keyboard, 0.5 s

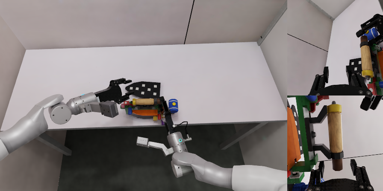R 65 726 352, -28 -7 96, 1 -100 -7, 58. L -62 642 376, 82 27 50, 16 73 -66, 39. Camera 867, -1 88 47, 100 1 0

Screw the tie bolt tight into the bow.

R> r1 x42
